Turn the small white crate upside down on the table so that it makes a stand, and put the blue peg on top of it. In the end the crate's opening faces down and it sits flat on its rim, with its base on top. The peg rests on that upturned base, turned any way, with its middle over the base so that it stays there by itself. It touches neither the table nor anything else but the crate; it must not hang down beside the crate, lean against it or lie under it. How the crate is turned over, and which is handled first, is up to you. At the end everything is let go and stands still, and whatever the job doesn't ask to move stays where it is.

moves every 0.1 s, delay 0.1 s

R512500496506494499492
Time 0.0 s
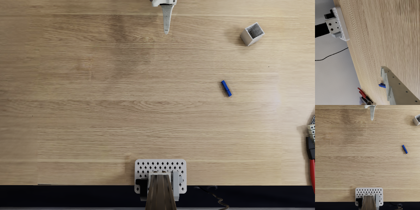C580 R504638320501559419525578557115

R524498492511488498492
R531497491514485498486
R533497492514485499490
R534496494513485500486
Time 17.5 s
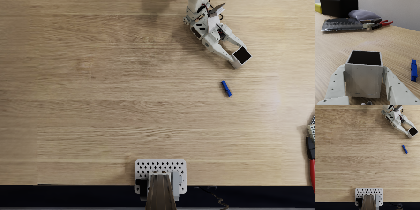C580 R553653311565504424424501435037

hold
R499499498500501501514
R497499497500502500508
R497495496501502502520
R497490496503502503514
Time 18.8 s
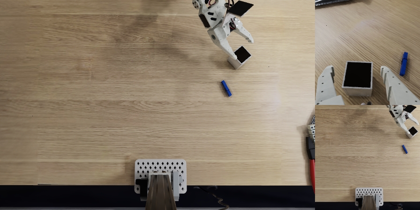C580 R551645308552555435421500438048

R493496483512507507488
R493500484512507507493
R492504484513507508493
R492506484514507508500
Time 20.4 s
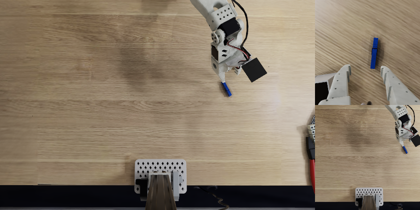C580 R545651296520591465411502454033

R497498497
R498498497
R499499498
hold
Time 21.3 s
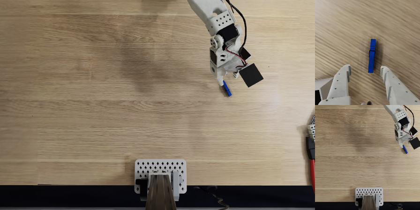C580 R545655294519592466410502456033

R504508494
R503509495
R503507496
R503506497499500499500
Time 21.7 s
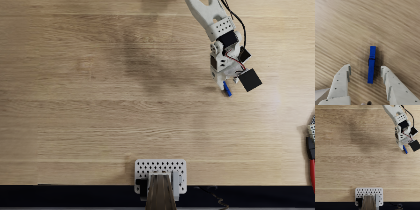C580 R546659292520591464410503456033

R502503498
R503502498499500499485
R504503498498499499485
R505503499499499499472
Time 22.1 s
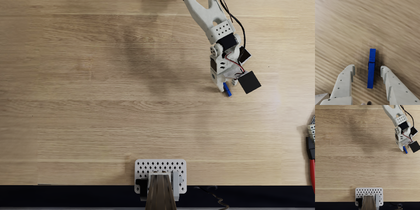C580 R547660292520591463410503457021

R505501501500498500480
R505499501499498500490
R503499501499499500493
R502499501500499500493
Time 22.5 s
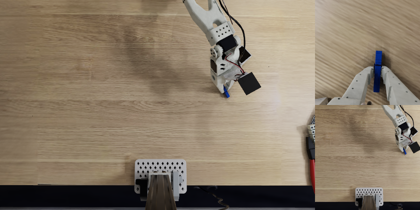C580 R547661291521590463410503457008

R502500501500499500493
R502499500
R502500501
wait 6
R501487501
R501473501
R503459504497498499493
R506448505494497497493
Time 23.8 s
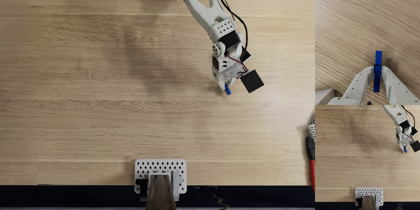C580 R548652292521590463410503456008

R510462517498494499493
R514481526502491501493
R514490529503491502493
R506496517502495501493
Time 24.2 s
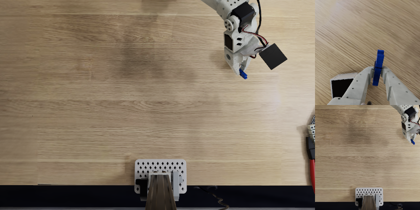C580 R553641301525590465416503446008

R504502513501496501493
R504506515500495501493
R505505516500495500493
R503504513500496500493
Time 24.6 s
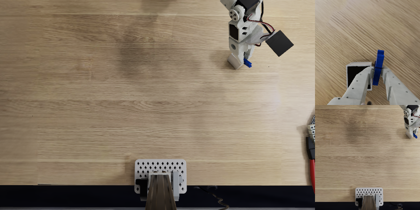C580 R555642307527591468419503441008

R503504509500497500493
R503503508500498500493
R502502507500498500493
R502502507500498500493
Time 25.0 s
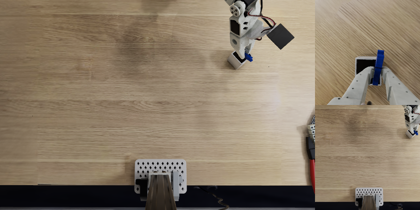C580 R556644310528591469422503438008

R502502506499498500493
R502502506499497500493
R501501504
hold
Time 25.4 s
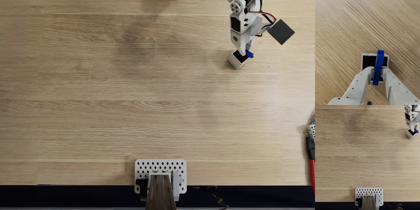C580 R556644312529591470423503436008

hold
hold
R501505501
R500510501
R499511502
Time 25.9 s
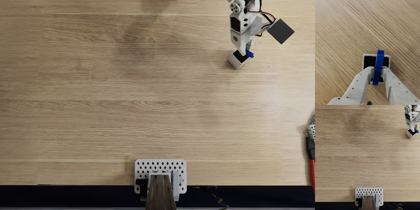C580 R557646313530590469424503436008

R499507501
R499506501
R500507501
R499509502
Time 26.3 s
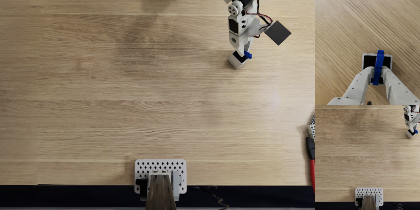C580 R557647313531590468424503436008

R499509502
R498510503
R498509503
R497509504503500503493
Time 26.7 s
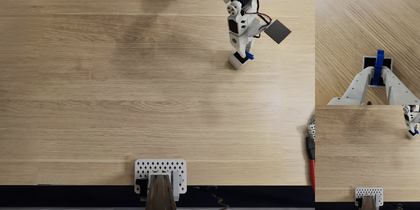C580 R558647312533588466424504435008

R496509504503500503493
R497508504503500503493
R497509504503500503493
R497509504503500503493
R497508504503500503493
R497506503502500502493
R498506502
R497505502502501502515
R495503501502501502515
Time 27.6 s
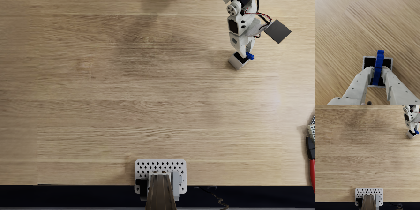C580 R558648312533588466424503435009

R494492499501502502528
R496474495499503499519
R493457500492502492524
R490445506484501485515
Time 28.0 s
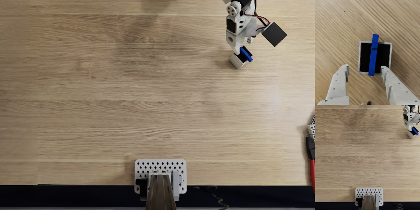C580 R554645315529591470424503435041

R492461504488501489509
R497484498495501495500
R500491496497501497500
R500491495497502497500
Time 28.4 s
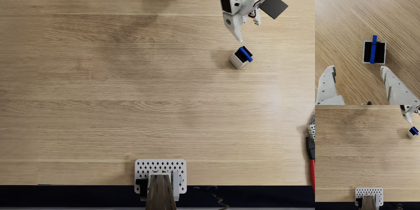C580 R552637317536585463424504435050

R501490495496501497500
R501490495496501497500
R500493496497501497500
R500496497
R501496498
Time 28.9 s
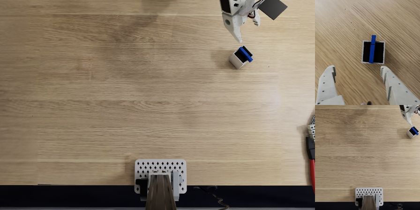C580 R552636317536585462423504436050

R501497499
hold
hold
hold
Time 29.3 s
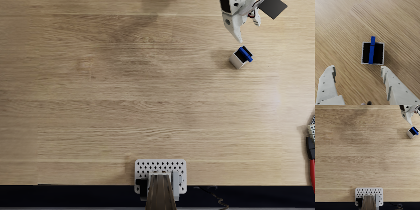C580 R552636317537585461423504436050

hold
hold
hold
hold
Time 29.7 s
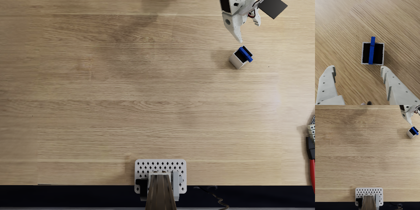C580 R552636317537585461423504436050

hold
hold
hold
hold
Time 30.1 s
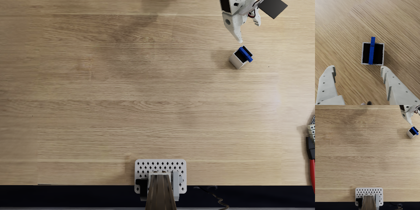C580 R552636317537584461423504436050

done
